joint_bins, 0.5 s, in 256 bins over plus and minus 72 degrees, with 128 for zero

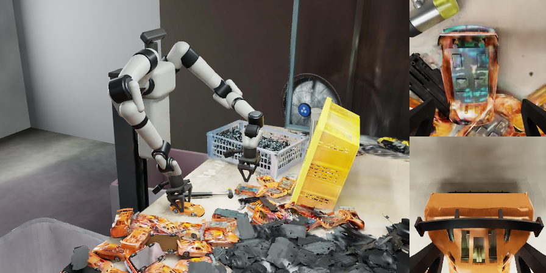R joints -58 73 -110 -111 -87 0 -29, 235 -270 23, 31 -1 -95, 2 100 -1, 59. L joints -44 13 -56 -76 -53 -44 -78, 436 -37 82, 1 1 -100, 5 100 1, 75. Camera 806 -1664 864, -31 89 -34, 94 33 0

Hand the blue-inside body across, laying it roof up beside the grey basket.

125 130 128 126 128 126 128 220 137 119 129 142 111 128 139 214
